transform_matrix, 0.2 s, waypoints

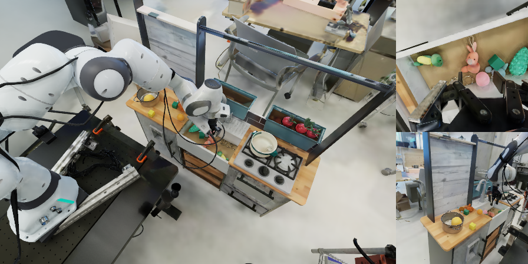R 625 -260 29, -5 -5 -100, 26 96 -6, 58. Camera 134 -515 926, 44 29 -85, 56 -83 0
matrix: -0.964 0.262 -0.052 0.625 0.265 0.963 -0.052 -0.260 0.036 -0.063 -0.997 0.029; gripper: 0.058

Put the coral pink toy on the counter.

matrix: -0.960 0.270 -0.072 0.626 0.273 0.962 -0.028 -0.260 0.062 -0.047 -0.997 0.016; gripper: 0.059
